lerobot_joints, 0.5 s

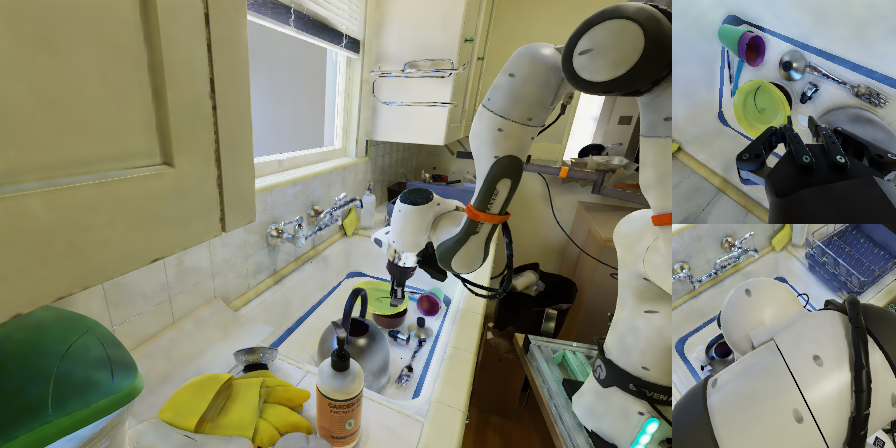R joints -1 16 -28 -145 -43 169 6, 431 -245 147, 8 -33 -94, -12 93 -34, 34. Camera 416 559 636, 21 -92 -33, -97 -24 3
{"j1.pos": -0.6, "j2.pos": 15.5, "j3.pos": -28.3, "j4.pos": -145.2, "j5.pos": -42.6, "j6.pos": 169.5, "j7.pos": 6.1, "grip.pos": 39}

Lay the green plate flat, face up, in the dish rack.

{"j1.pos": 6.3, "j2.pos": 25.7, "j3.pos": -33.8, "j4.pos": -138.6, "j5.pos": -48.4, "j6.pos": 171.5, "j7.pos": 15.9, "grip.pos": 38}
